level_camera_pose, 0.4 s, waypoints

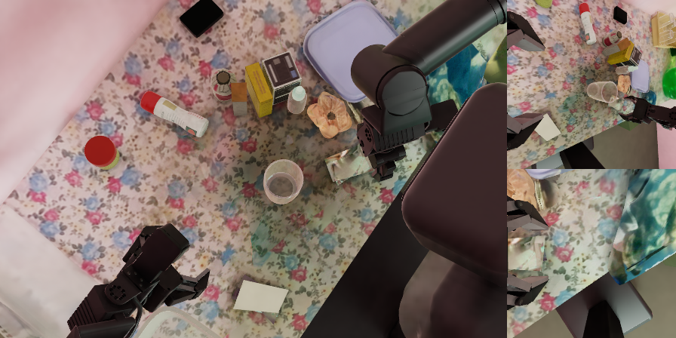R 226 1180 263, 0 100 0, 32 0 -95, 70. L -111 1019 66, 43 79 44, 72 0 -70, 89. Camera 1199, 0 98 20, 100 0 0
R557795316500600500532500405070 L472755267543579544572500430089

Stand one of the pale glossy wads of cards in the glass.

R557797316500600500533500406049 L472755267543579544572500430090
